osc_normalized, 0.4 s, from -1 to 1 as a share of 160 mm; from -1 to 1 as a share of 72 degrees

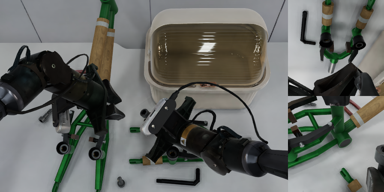R 351 20 174, 58 62 -53, 80 -57 21, 12. L 352 99 228, 15 -47 -87, 97 23 4, 34. Camera -13 -8 852, 54 6 -84, 3 -100 -5

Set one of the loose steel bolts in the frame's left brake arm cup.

[-0.004, 0.099, -0.068, -0.002, -0.067, 0.046, 1.00, 0.001, -0.002, 0.002, 0.000, 0.000, 0.000, 0.30]
